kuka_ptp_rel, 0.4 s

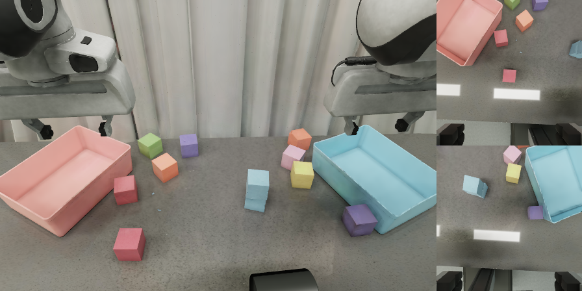R joints 0 -38 0 -159 -1 120 45, 322 -251 420, -3 -1 -100, 1 -100 1, 78. L joints 0 -39 0 -158 0 119 45, 330 248 438, 1 0 -100, 0 -100 0, 78. Camera -47 54 717, 75 -6 -65, -9 -100 0

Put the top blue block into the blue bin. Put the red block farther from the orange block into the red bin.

R: PTP_REL {A1 1.72, A2 10.24, A3 2.63, A4 1.92, A5 1.73, A6 8.44, A7 4.49}
L: PTP_REL {A1 -0.01, A2 7.67, A3 0.06, A4 -2.37, A5 0.04, A6 10.03, A7 0.48}
